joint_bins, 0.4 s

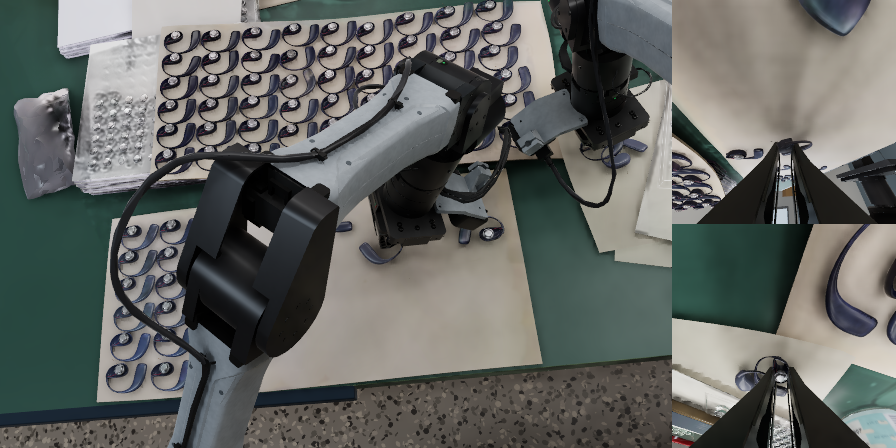R joints 7 126 93 -59 7 -101, 405 -225 17, -1 -13 -99, 95 30 -5, 15. L joints -40 134 105 -81 -13 38, 303 42 29, -10 38 -92, -98 -17 4, 15. Camera 7 -22 732, 41 16 -90, -4 -98 -20

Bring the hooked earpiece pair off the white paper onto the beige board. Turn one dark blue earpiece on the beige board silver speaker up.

128 128 128 128 128 128 28 142 91 86 172 156 116 26
